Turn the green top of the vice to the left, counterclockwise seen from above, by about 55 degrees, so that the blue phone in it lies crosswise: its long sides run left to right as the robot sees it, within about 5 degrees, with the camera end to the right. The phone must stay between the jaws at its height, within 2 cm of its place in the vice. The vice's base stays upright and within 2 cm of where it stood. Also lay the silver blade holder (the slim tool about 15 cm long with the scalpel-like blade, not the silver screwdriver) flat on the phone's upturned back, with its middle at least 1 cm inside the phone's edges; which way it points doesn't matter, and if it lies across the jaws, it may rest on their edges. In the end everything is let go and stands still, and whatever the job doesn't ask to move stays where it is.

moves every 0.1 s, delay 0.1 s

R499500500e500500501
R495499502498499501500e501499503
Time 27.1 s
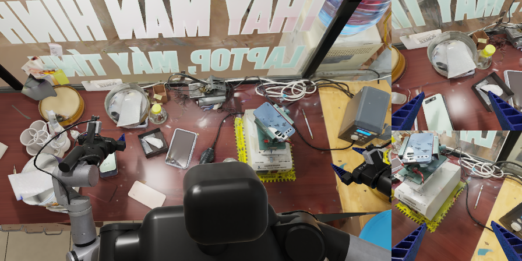C568 R629760330454558567583500556104e628681237 L417766356512562577599500485104e417748246

R490498504497497501500e502497507
R484497507496495501500e503496511
R480497507493495501500e503495513
R476496508492494501500e503493516
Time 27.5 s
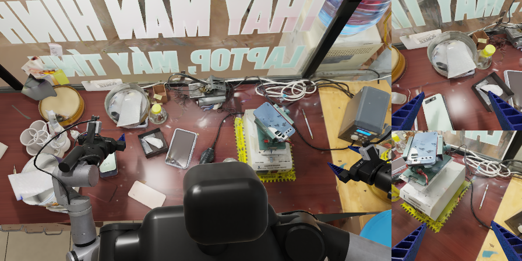C568 R625759331451561562581505559104e629680240 L417766356512562577599500485104e417748246

R473496508491493501500e503492519
R472498506490493500500e503492521
R471497507489493498500e502491522
R471497505488493497500e502491524
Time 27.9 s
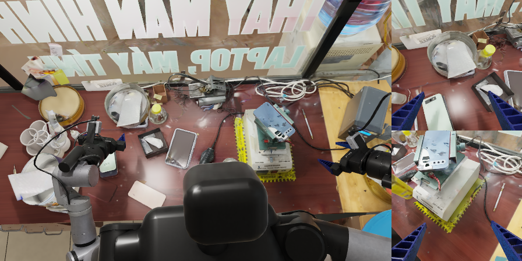C568 R615759334446569548576515564104e630676248 L417766356512562577599500485104e417748246

R471497505488493496500e501491526
R473498504488494495500e500490527
R474498504488495493500e498490528
R477499504489495491500e497490528
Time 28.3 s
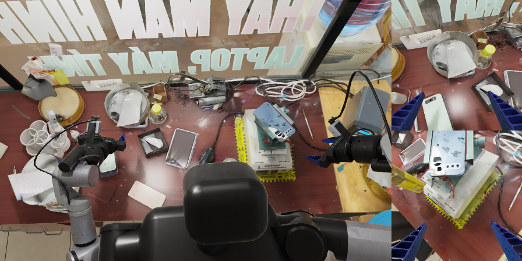C568 R605758336447578532572522566104e631673257 L417766356512562577599500485104e417748246

R479498505491496490500e496490528
R481498505492497489500e494491527
R482498505493498489500e493491527
R484497507495498489500e493492526
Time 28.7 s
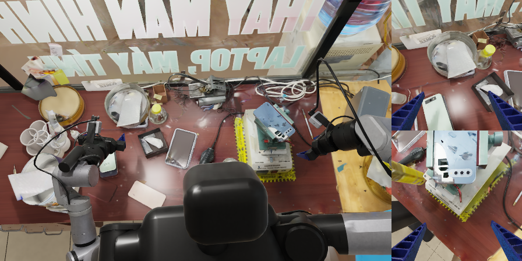C568 R597758338460590516573521565104e629668269 L417766356512562577599500485104e417748246

R486497508496499488500e492493525
R487497508498500489500e492494523
R487496509499500490500e491494520
R488496509500500491500e491493519
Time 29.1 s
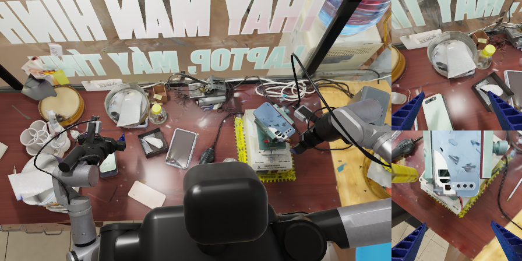C568 R592757342476596511577512563104e626665279 L417766356512562577599500485104e417748246

R489496509501500492500e491494516
R491496507501500493500e493496513
R492496506502500495500e494497510
R494498504501500496500e496498507
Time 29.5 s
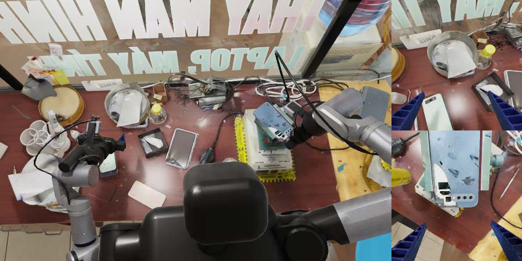C568 R588755346486598513578503562104e623663285 L417766356512562577599500485104e417748246

R496499503e497499505
R498500501e499499502
hold
hold
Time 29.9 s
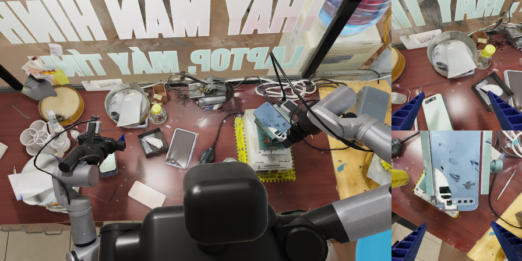C568 R587755347489599513578500562104e622663287 L417766356512562577599500485104e417748246

hold
hold
R497505503
R495509505
R495512505
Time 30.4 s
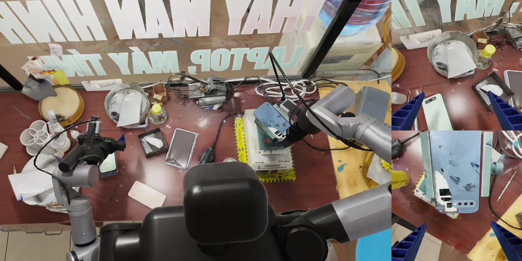C568 R586756348489598513578500562104e621663288 L417766356512562577599500485104e417748246

R495513505501501500500
R495513505
R497509502
R498508503500500499488
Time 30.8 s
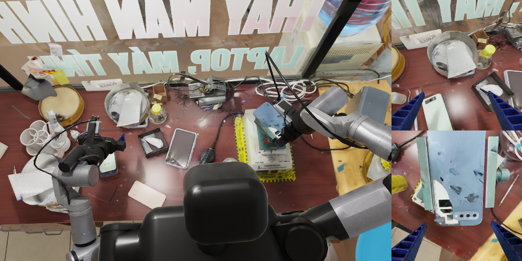C568 R583760350489598514579500562104e619663292 L417766356512562577599500485104e417748246

R497510504500500499488
R497508503500500500492
R499505502
R500503501500501500481
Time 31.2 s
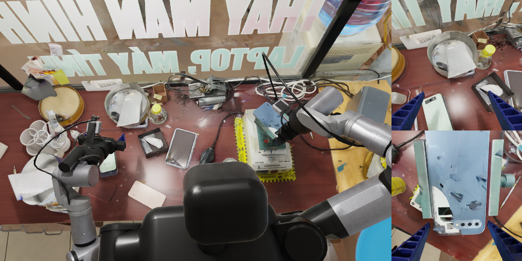C568 R582763352489598515579499562092e618664294 L417766356512562577599500485104e417748246

R500502500499500500481
R501501500499500500489
hold
hold
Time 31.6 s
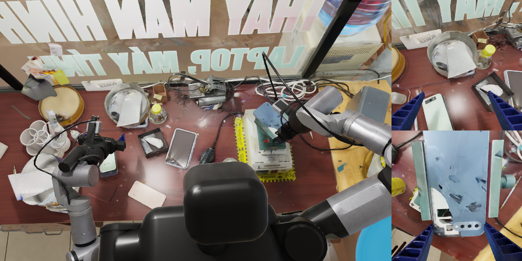C568 R582764352489598514579500561077e618664295 L417766356512562577599500485104e417748246

hold
R502500501500496500506
R503500502500492500500
R505500505500487500500
R507500507500482500500
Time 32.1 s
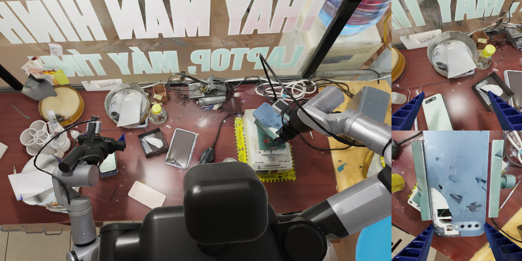C568 R583764353488598513573500568077e618664295 L417766356512562577599500485104e417748246

R506500508500481500500
R506500508500481499500
R505500509500481499500
R505500509499482500500
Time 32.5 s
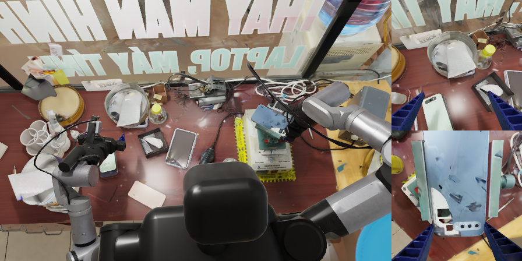C568 R586764356485598510550499586077e617665297 L417766356512562577599500485104e417748246

R504500509499482500500
R503500510500481500500
R503500510500481500500
R502500510499482500500
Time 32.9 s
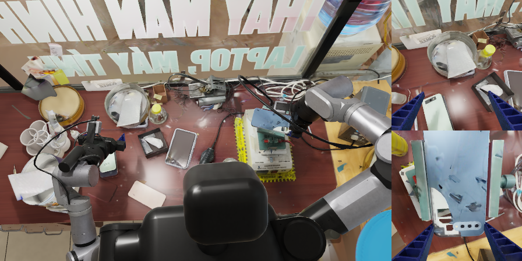C568 R587764361483598505524499597077e615666301 L417766356512562577599500485104e417748246

R501500510499482499500
R501500510500482500500
R500500508500485500500
R500500506500490500500
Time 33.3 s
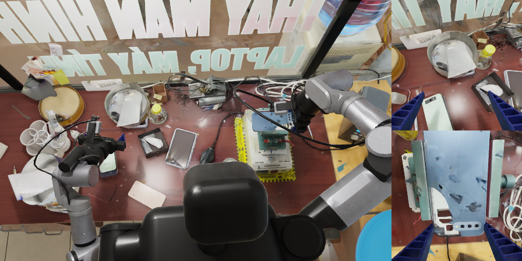C568 R587764365482598500497499600077e612668305 L417766356512562577599500485104e417748246

R500500503500495500514
R500500501500499500515
R500499500500500500510
hold
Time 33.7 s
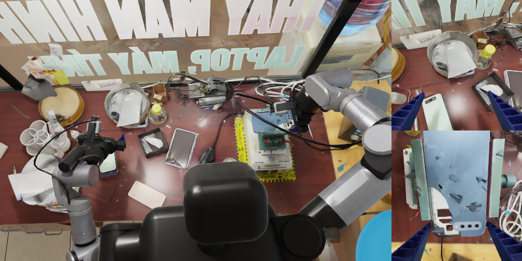C568 R587764366483598499490499600090e611669306 L417766356512562577599500485104e417748246

hold
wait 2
R500489501
R500479501
R506474504500504501500
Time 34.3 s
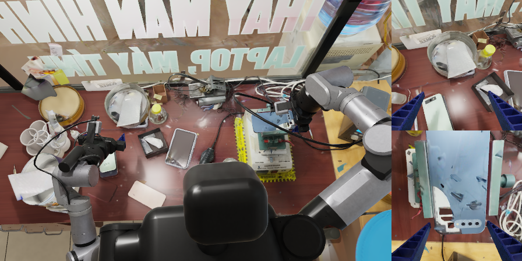C568 R588761365483599498490500600091e611668306 L417766356512562577599500485104e417748246

R512473506500508502500
R523472512501514502460
R530472515501518503460
R531476515501520504460
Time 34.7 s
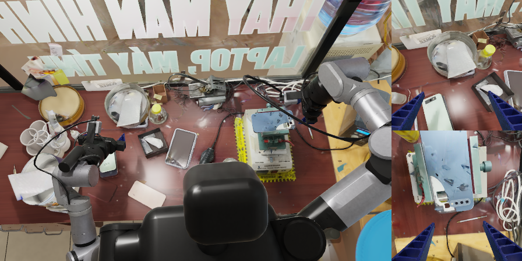C568 R594750368480598501504500600068e612666304 L417766356512562577599500485104e417748246

R528479513501520504472
R515489507501511502484
R505497503500503500495
hold
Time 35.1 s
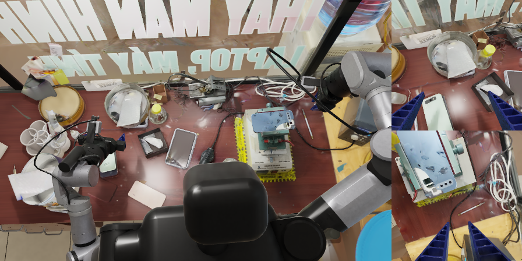C568 R603744372477597506525499597031e612666303 L417766356512562577599500485104e417748246

hold
hold
hold
R498505501500502501500e500501500
R495518506500507504500e499507504
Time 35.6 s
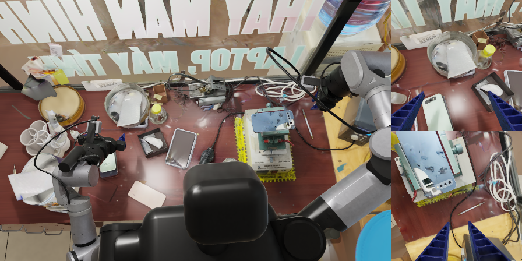C568 R603744372477597507526500597031e612666304 L417766356512562577599500485104e417748246

R494536512500514506500e496515510
R496552518499521508500e494523514
R502565520499527508500e493532516
R513575519500532507500e494538514
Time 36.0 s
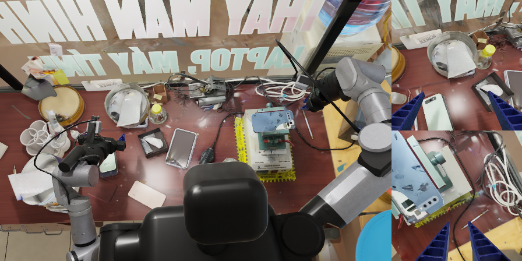C568 R599760379469594514548503588031e610673308 L417766356512562577599500485104e417748246

R523580515501535505500e495542511
R536582509501537502500e495545507
R543578502502536499500e495545503
R548571494502532497500e496543499
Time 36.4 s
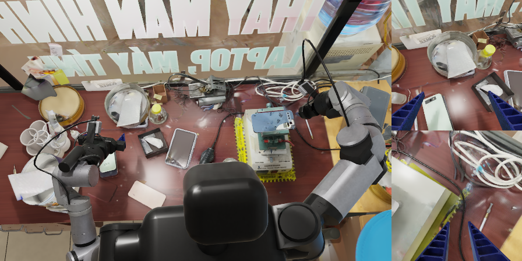C568 R606787386471591530581506558031e608688312 L417766356512562577599500485104e417748246

R545559489502527496500e496538496
R539543487501520495500e497529495
R524525490501512497500e498517497
R511510496500505499500e499508499
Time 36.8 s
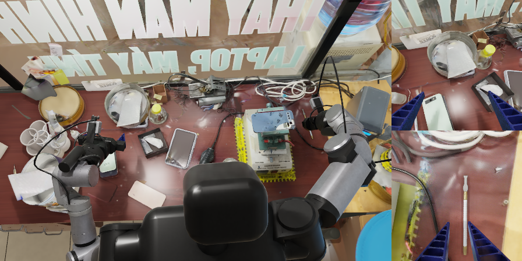C568 R623812383490591541598501522031e607703311 L417766356512562577599500485104e417748246

R504502499
hold
hold
hold
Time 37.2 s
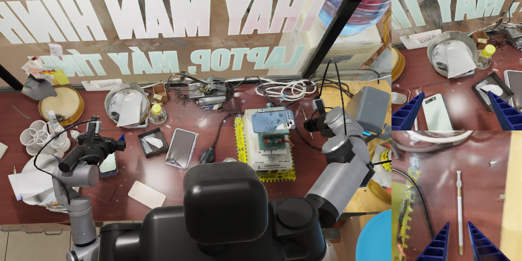C568 R626814382493591541598500518031e606705311 L417766356512562577599500485104e417748246

R502506498502500500500
R503511496504500500500
R504511494
R502508497501501501487
R501507500501500500487
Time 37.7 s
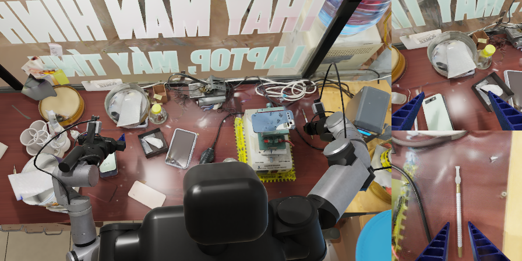C568 R627817381492589545598500518028e607707309 L417766356512562577599500485104e417748246

R500506499500500500493
R500504500
R501502500500500500481
R501501500500500500481
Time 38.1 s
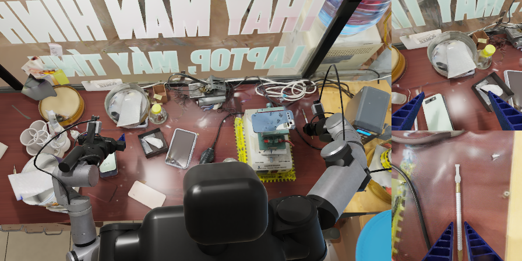C568 R627819381492589545598500518013e607710309 L417766356512562577599500485104e417748246

R500500499500500500493
R499500499500500500495
R500501499500500500494
R501501500500500500494
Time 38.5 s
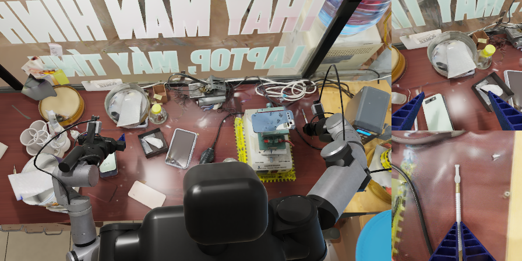C568 R627819381492589545598500518007e607710309 L417766356512562577599500485104e417748246

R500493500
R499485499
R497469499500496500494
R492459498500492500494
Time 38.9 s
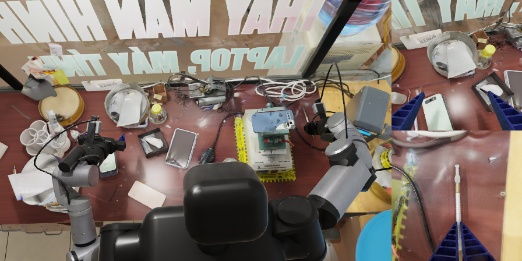C568 R627815380492589545598500519007e609704308 L417766356512562577599500485104e417748246

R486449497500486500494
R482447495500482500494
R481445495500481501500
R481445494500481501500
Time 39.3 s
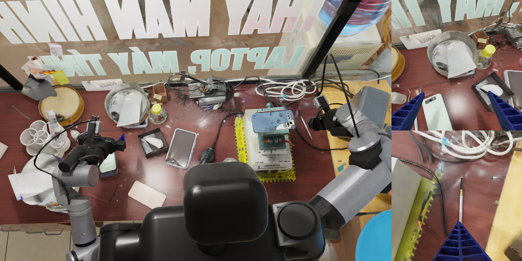C568 R622794378483589542592499539000e615686305 L417766356512562577599500485104e417748246

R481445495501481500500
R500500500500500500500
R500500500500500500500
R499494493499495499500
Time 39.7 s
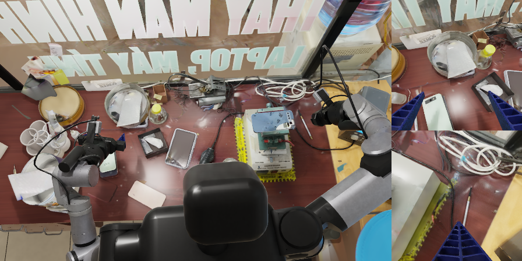C568 R617782379477589540586500551000e617677302 L417766356512562577599500485104e417748246

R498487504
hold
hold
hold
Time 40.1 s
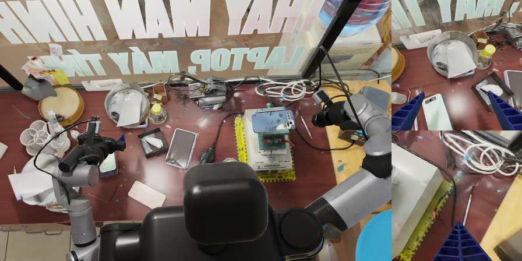C568 R617781377476589538583499555000e617676301 L417766356512562577599500485104e417748246

R501506501500502500530
R502512502500503499530
R503515501499503499522
R504515501500504499500
R504514502500504499500
